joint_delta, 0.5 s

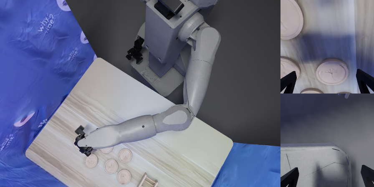R joints 53 -8 7 119 -13 -42 -13, 156 -195 -403, 38 1 -93, 0 -100 -1, 89. L joints 91 30 -88 -59 -3 32 93, 769 186 73, 0 0 -100, -100 -6 0, 89. Torso joints -590. Base. Camera 562 325 1091, -15 -16 -97, -73 68 0

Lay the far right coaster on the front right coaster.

B525499487
